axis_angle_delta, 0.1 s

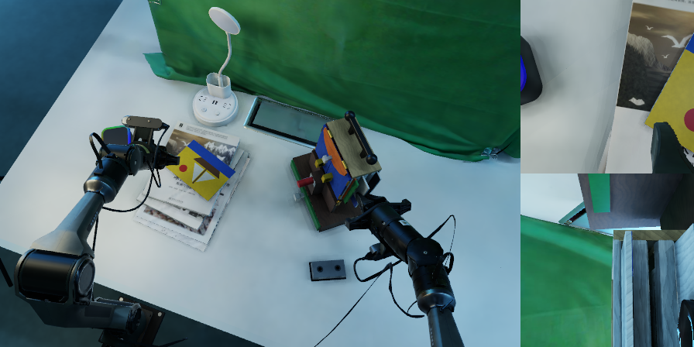R 417 -117 181, 61 55 -57, -64 77 6, 4. L 373 378 140, 50 9 -86, 19 -98 0, 21. Camera 31 -19 1020, 39 15 -91, 35 -94 0

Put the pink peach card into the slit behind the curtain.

right position: 0.0 0.0 0.0; gripper: 0.0
left position: 0.0 0.0 0.0; gripper: 2.0
